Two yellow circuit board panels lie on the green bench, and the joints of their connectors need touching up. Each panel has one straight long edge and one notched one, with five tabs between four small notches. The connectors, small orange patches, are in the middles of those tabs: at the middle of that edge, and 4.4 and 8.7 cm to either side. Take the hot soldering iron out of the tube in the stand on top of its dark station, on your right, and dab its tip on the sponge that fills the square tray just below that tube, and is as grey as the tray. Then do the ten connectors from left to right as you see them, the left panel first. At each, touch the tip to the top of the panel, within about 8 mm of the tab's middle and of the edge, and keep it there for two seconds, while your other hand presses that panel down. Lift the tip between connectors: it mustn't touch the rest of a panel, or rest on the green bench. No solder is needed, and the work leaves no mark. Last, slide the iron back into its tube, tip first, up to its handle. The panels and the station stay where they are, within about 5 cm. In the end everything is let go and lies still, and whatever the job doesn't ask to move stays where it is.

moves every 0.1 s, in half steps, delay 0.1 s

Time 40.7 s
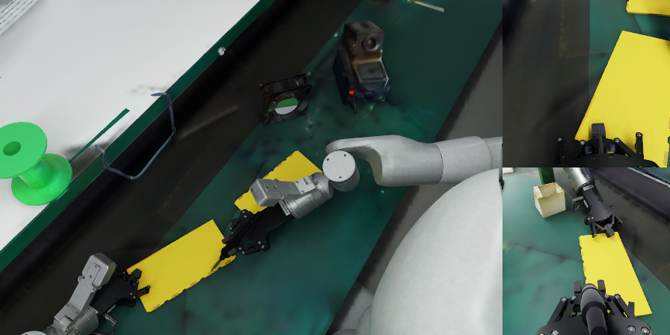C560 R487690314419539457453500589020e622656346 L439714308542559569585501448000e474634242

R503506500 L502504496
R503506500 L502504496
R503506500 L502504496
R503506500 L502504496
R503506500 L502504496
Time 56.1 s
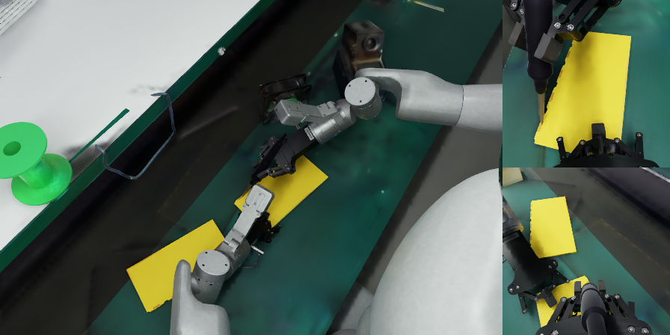C560 R503689356420550465460499591020e632642360 L509714341542559569585501447000e488650221

R504510502 L500506497
R504508502 L500506497
R504508502 L500506497
R504510502 L500506497
R504510502 L500506497
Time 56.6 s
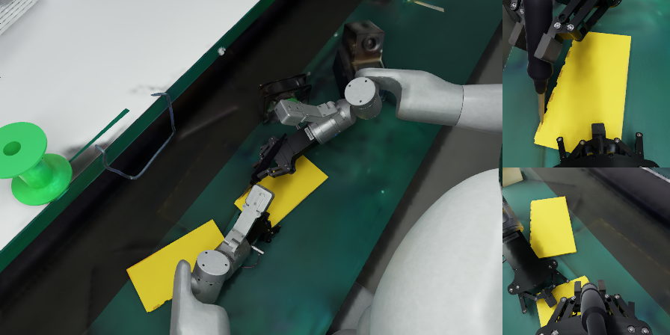C560 R503689356420550465460499591020e632642360 L509714341542559569585501447000e488650221

R504496502 L500506497
R506482503 L500506497
R515482513 L500506497
R522486524 L500506497
R524494524 L500506497
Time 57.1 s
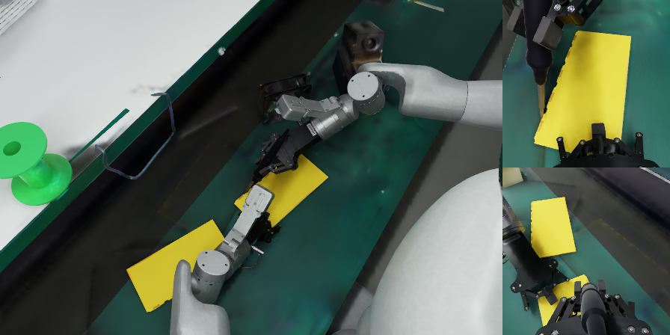C560 R504687357421550465460500592020e633641360 L509714341542559569585501447000e488650221

R516498515 L500506497
R514502512 L500506497
R512502513 L500506497
R512504513 L500506497
R511504512 L500506497
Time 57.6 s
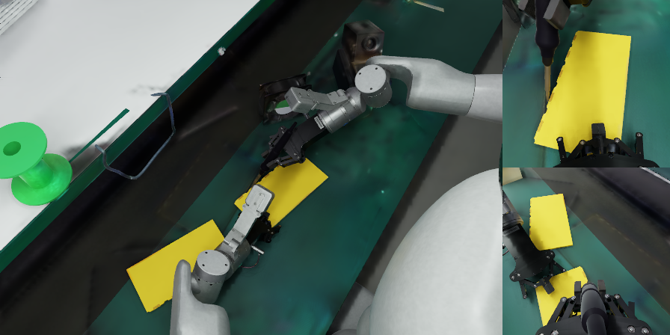C560 R508686361421551465460500592020e636637361 L509714341542559569585501447000e488650221

R511504512 L500506497
R507506507 L500506497
R503508503 L500506497
R501506501 L500506497
L500506497
